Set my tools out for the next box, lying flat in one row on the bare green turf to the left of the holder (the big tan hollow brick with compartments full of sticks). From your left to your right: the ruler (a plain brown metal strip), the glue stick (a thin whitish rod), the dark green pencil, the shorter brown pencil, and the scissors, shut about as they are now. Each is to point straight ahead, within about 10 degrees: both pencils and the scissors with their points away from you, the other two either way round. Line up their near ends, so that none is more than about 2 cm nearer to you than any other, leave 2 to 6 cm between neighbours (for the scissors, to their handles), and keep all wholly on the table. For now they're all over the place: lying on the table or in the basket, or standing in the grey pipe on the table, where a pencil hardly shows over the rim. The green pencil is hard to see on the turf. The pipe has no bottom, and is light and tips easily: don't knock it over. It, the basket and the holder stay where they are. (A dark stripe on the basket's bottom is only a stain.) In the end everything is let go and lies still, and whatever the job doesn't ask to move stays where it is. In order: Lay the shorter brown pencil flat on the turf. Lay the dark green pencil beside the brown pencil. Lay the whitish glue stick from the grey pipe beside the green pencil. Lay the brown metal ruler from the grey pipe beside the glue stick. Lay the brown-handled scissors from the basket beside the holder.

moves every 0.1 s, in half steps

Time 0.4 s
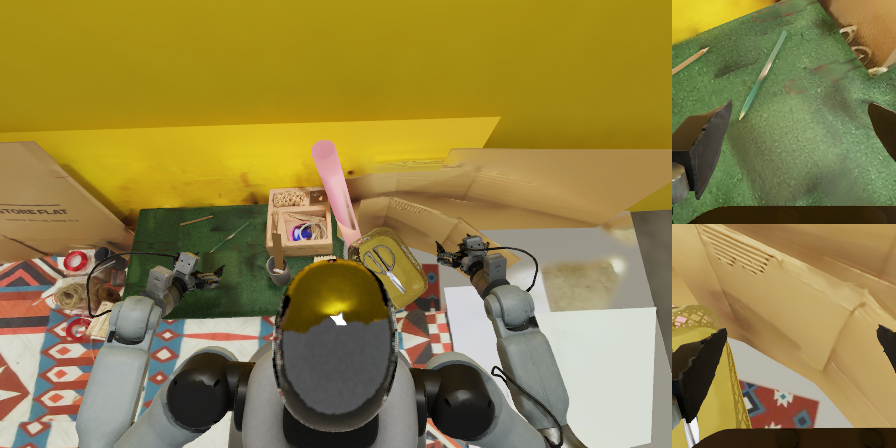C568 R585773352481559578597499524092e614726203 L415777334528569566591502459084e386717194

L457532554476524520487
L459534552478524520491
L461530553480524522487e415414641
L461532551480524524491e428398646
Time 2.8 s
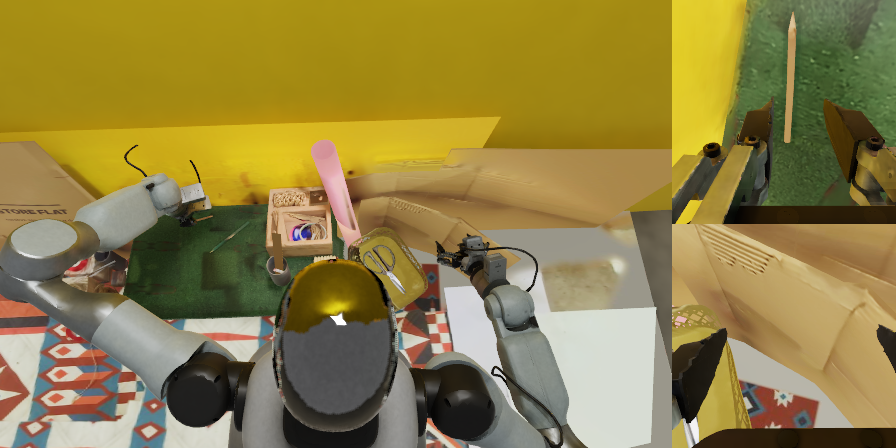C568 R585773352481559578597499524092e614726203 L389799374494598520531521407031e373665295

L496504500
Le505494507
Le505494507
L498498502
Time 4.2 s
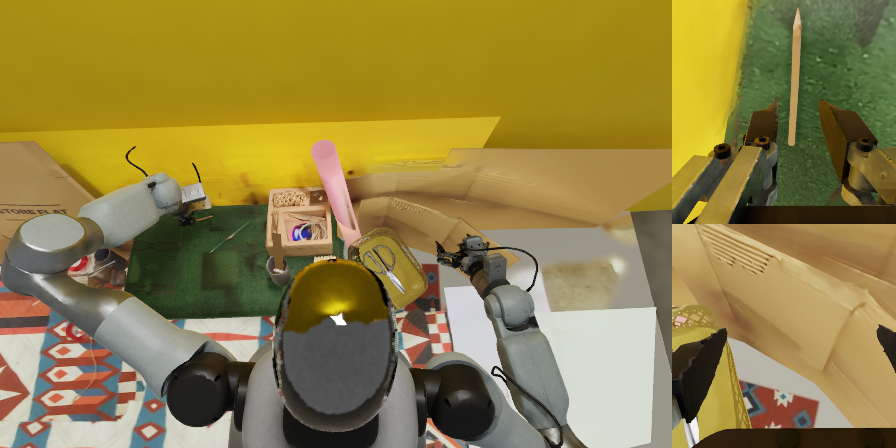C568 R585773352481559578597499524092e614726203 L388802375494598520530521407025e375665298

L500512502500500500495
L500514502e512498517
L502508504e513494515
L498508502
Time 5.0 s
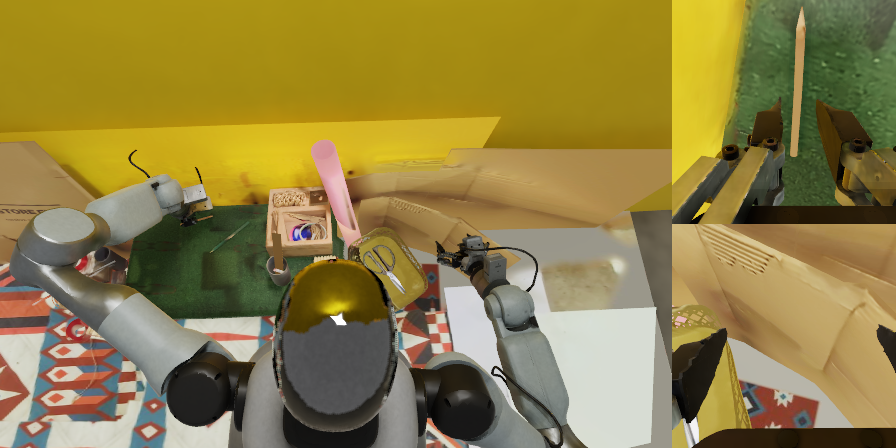C568 R585773352481559578597499524092e614726203 L388805376494598520530521407021e377666301

L500512502
L500516502
L500510502
L500508500
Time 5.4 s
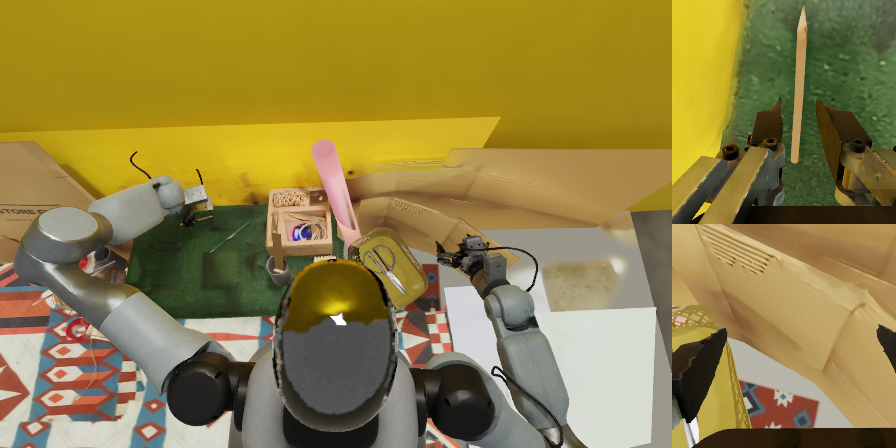C568 R585773352481559578597499524092e614726203 L388807377494598520530521407021e378667302

L500508500
L502508500
L502506500e507498509
L502506502
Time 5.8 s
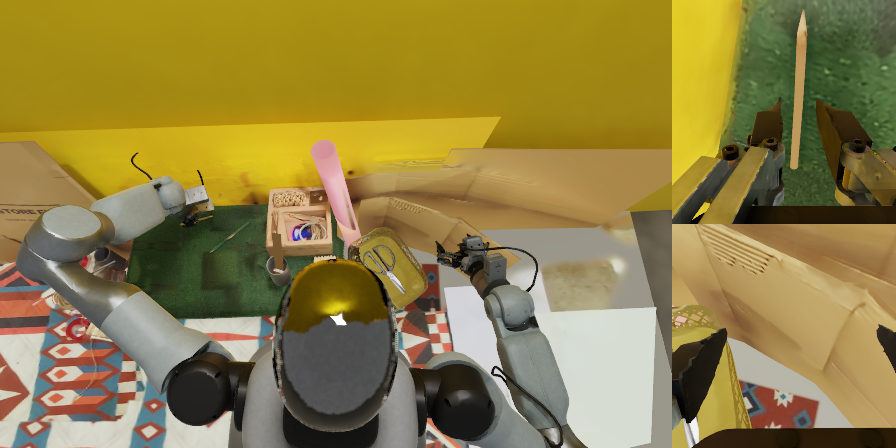C568 R585773352481559578597499524092e614726203 L388808377494598520530521407021e378667303

L498506500
L498506502
L500508498
L500500500
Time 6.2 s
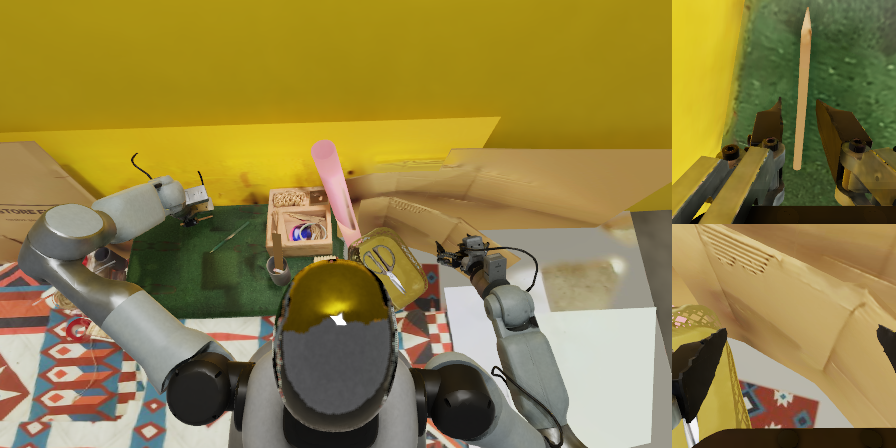C568 R585773352481559578597499524092e614726203 L388809377494598520530521407021e379667304

L500500500
hold
hold
L500504500500500500489
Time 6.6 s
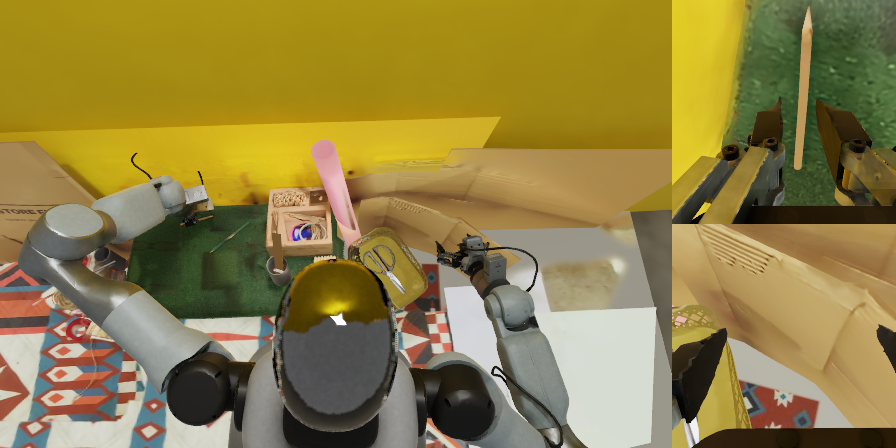C568 R585773352481559578597499524092e614726203 L388809378494598520530521407021e379667304

L500506500500500500489
L502508498500500500481
L502508498500500500487
L502506498500500500493
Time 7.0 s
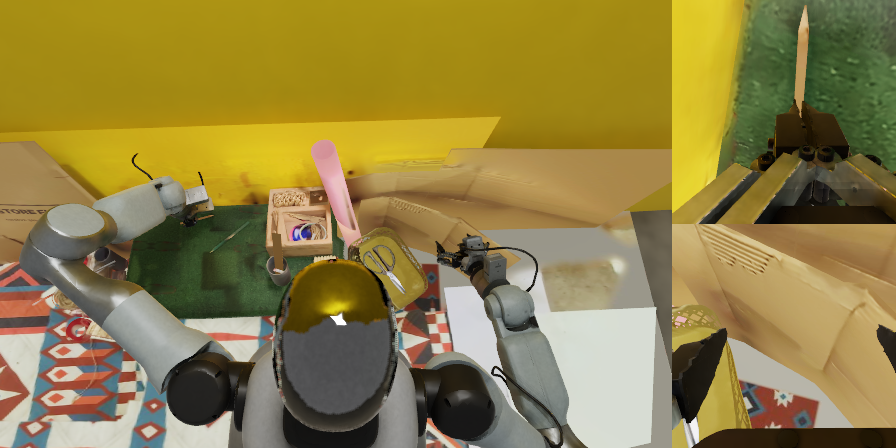C568 R585773352481559578597499524092e614726203 L388809378494598520530521407002e379667304

L502504498
L500496496
L500488496
L503454494
L503426492
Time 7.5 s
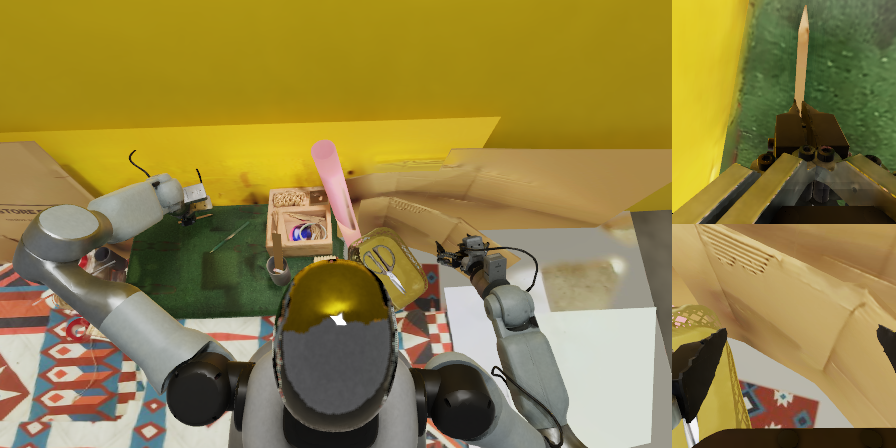C568 R585773352481559578597499524092e614726203 L388804377493598520530521407002e378665302

L504448498
L504486498
L501504490
L503504494
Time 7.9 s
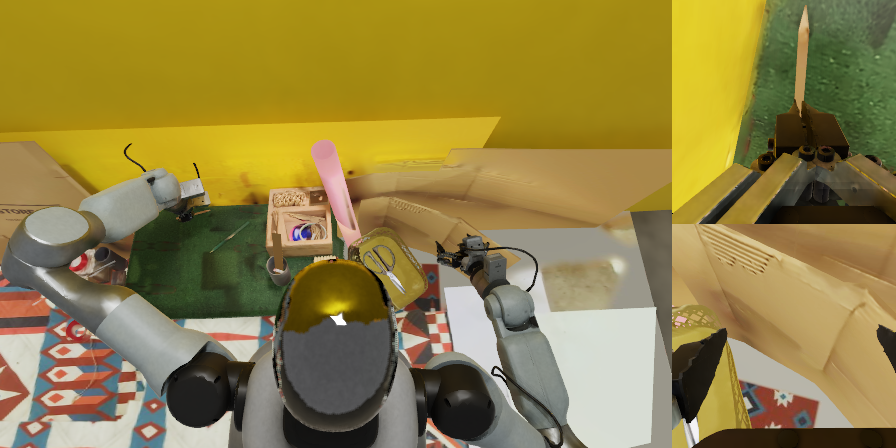C568 R585773352481559578597499524092e614726203 L388799377494598520530521407002e377661299

L501504494
L500502496
L500502496
L500502496
L500502496
L500502496
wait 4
L502500478498486500498
L506502454494470497498
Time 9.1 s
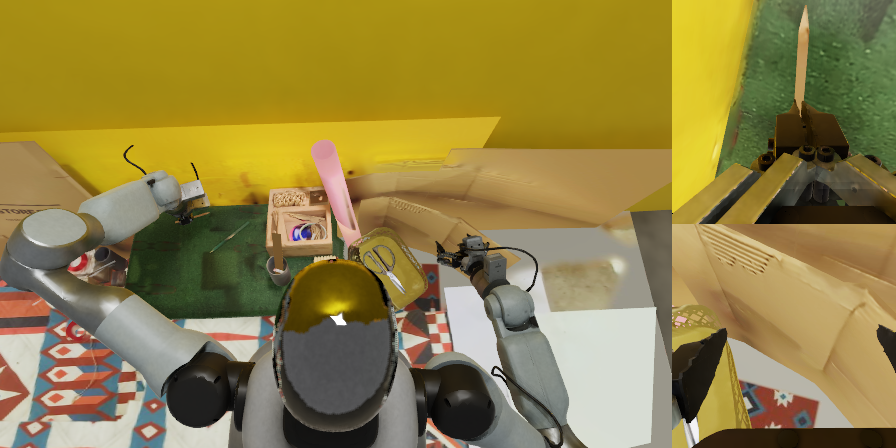C568 R585773352481559578597499524092e614726203 L387800373492598518537520409002e376662298

L515500447494466495498
L515496451496466496498
L515496451496466496498e494486483
L515498449496466496498e499480488
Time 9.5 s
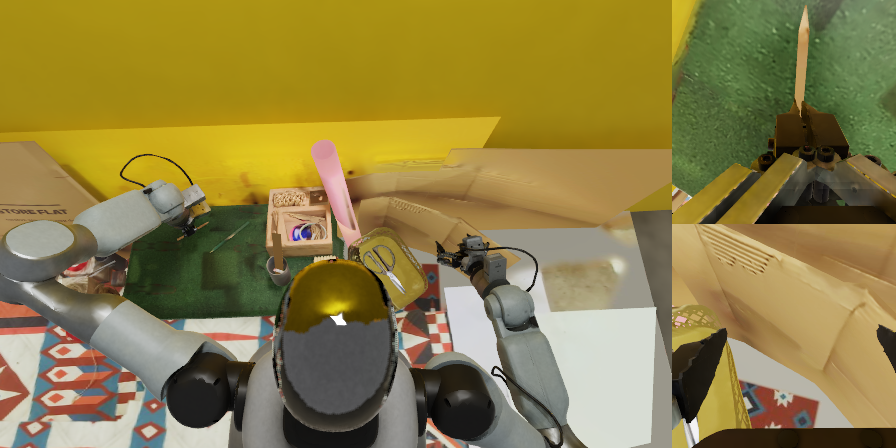C568 R585773352481559578597499524092e614726203 L390800363491599512560515422002e373661293

L511498449496468498498
L511500445494466495498
L513500447497466494498
L509496451498466496498
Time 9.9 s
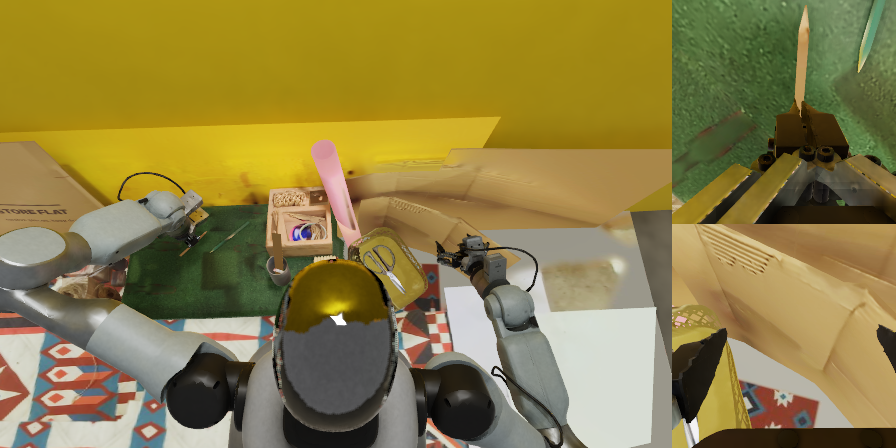C568 R585773352481559578597499524092e614726203 L391800352492599507579511439002e372659289

L507498444496466496498e503474488
L509498445496466496498e499478486
L509498449496466496498
L511500449499466494498
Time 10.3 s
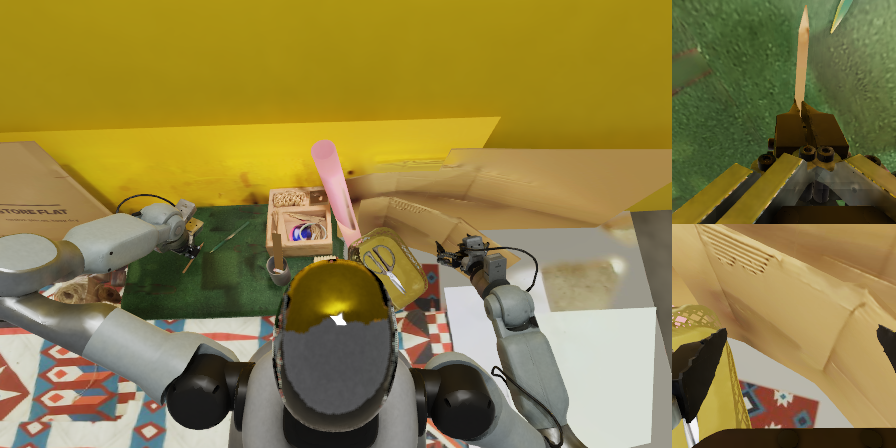C568 R585773352481559578597499524092e614726203 L393800340494600502592507461002e371656285

L509500447499466494498
L511500445499466492498e502476480
L511500449499466492498e511462493
L503498450498468496498
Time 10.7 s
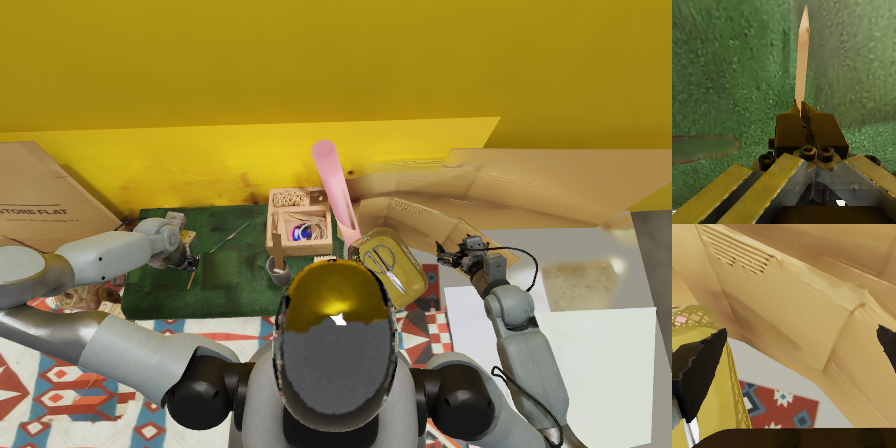C568 R585773352481559578597499524092e614726203 L395800330499600500599501485002e369653280

L503500468500480498498
L505514484500490498498e518482526
L504524496500494500498e528480547
L495528489498496502499
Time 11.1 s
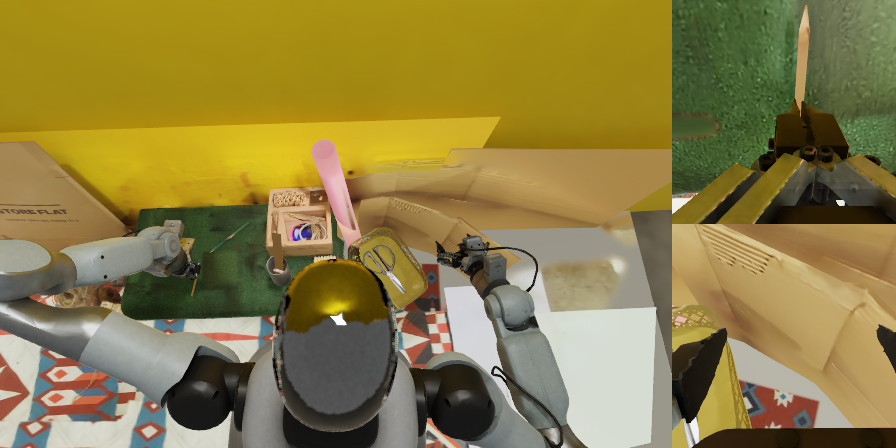C568 R585773352481559578597499524092e614726203 L396803325500600499600500493002e371651283

L497522494500496500499
L498516502502496500499e516496526
L498514502e521490532
L494512499500498500499
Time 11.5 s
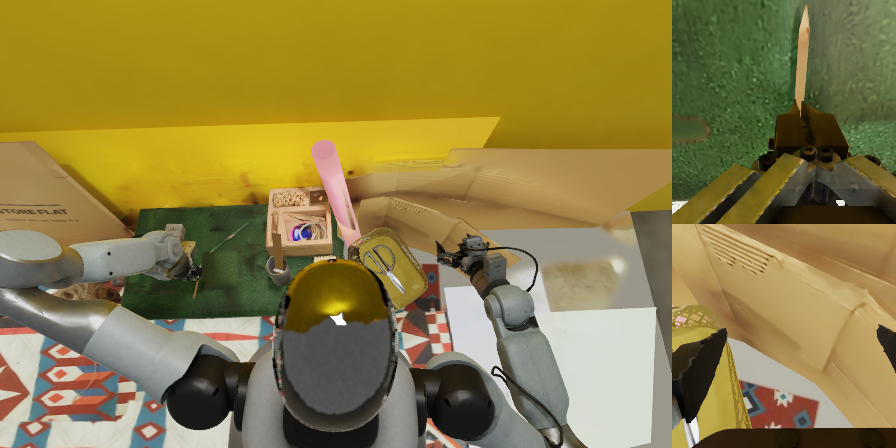C568 R585773352481559578597499524092e614726203 L396807325500600500600500495002e373652287

L494512497
L496512502
L498512504e512500523
L497506506502498502519e516492524
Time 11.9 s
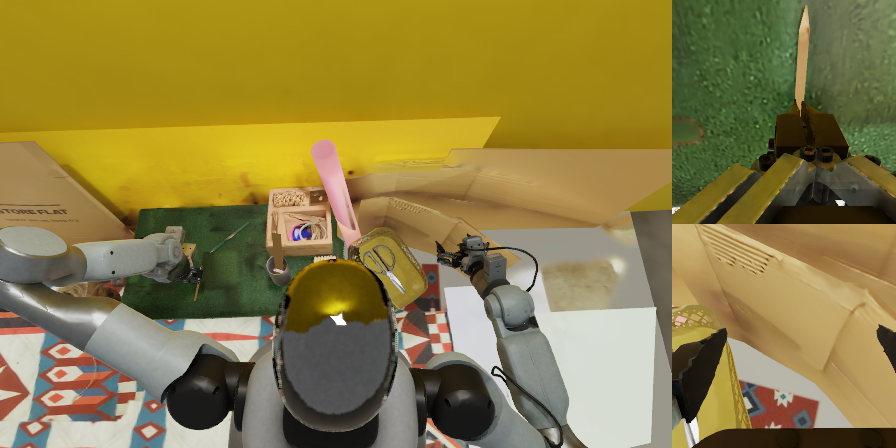C568 R585773352481559578597499524092e614726203 L396809324501600500600499496002e374652289

L494500503500498502519
L496500502500500500516
L498500502500500500506
L496500504
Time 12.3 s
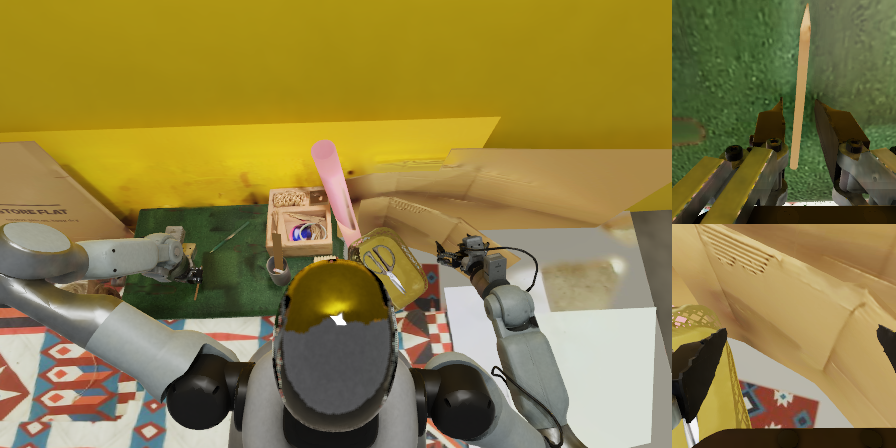C568 R585773352481559578597499524092e614726203 L396809324500600500600500496019e375651290

L498500504
L498500504
L498500504
L498500504
L496500504
L498498504
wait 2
L501460508500502500500
L505420513500506500500
L521438538502520500500
L532478549502530500500
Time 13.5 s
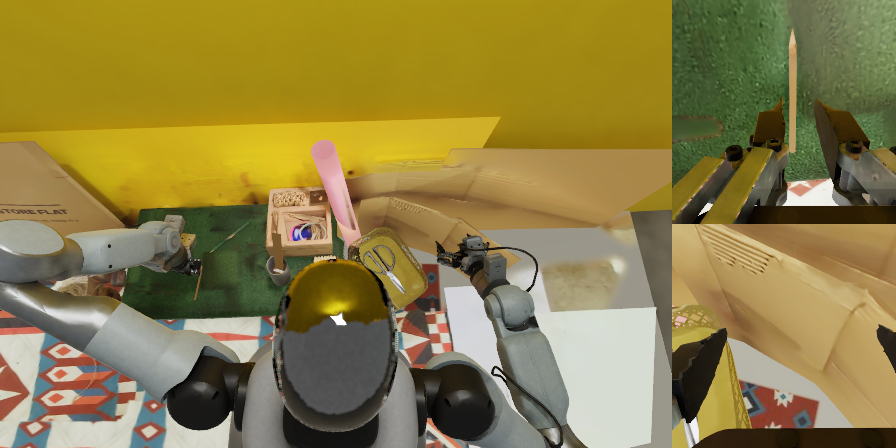C568 R585773352481559578597499524092e614726203 L397799328500600500599500490019e378644288

L535498557500534500500e550488567
L531502561500534500500e561486574
L528502563502536500506
L527504559502534500506
